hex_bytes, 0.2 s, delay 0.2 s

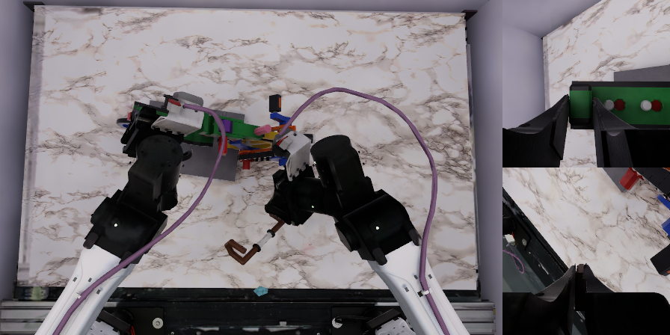R 46 656 -14, -70 71 12, 64 54 54, 10. L -188 609 146, -18 41 89, 80 58 -11, 22. Camera 853, 1 100 8, 100 -1 0

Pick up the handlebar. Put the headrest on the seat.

800800800800800800FFF80080080080080080096D
